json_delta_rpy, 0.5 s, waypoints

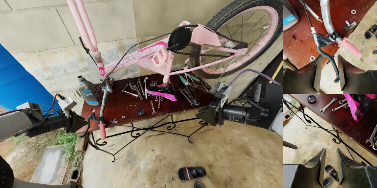R 344 -194 150, 50 76 -42, 83 -55 0, 23. L 291 356 97, 71 -48 -52, -55 -83 1, 32. Camera 54 -2 558, 68 14 -72, 13 -99 -7

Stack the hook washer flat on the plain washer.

{"right": {"position": {"x": 0.1, "y": 0.8, "z": -0.4}, "rotation": {"roll": -0.2, "pitch": 0.3, "yaw": 0.0}}, "left": {"position": {"x": 33.1, "y": 68.8, "z": -54.0}, "rotation": {"roll": 1.9, "pitch": -4.4, "yaw": 0.3}, "grip": 0.38}}
